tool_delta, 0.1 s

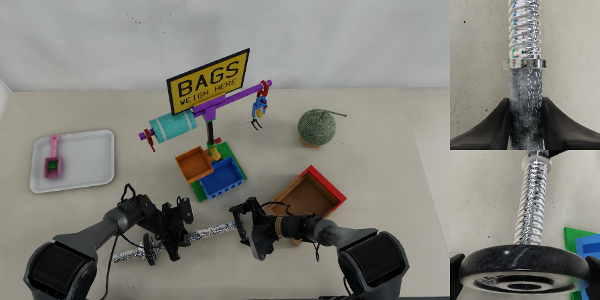R 44 979 231, -75 64 18, -33 -59 74, 96. L -113 992 195, 43 89 -14, 24 -26 -93, 25. Camera 1046, 0 90 43, 100 0 0

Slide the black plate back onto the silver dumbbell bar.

R504502505499500501459 L500500500500500500475
